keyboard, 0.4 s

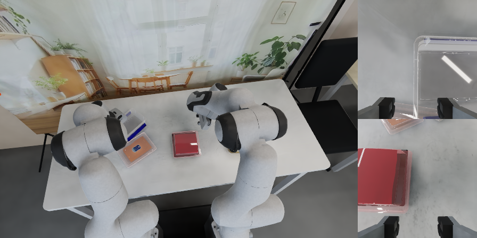R 95 1055 694, -34 94 -4, -11 0 99, 41. L -394 1088 633, 7 100 6, 65 -9 75, 45. Camera 1182, -2 83 55, 100 2 0

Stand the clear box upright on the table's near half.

L> f23 x1
